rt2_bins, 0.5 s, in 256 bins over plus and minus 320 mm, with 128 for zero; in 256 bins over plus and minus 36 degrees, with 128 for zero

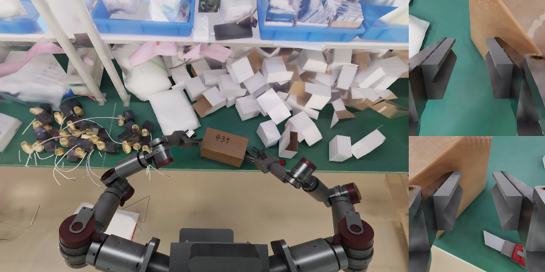R 469 -198 117, 64 29 -71, 42 -91 0, 27. L 539 76 116, 43 -44 -79, -72 -70 0, 26. Camera 13 55 1274, 42 -1 -91, 2 -100 2

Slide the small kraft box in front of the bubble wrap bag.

0 128 129 128 128 128 128 176 127 127 128 128 128 128 176
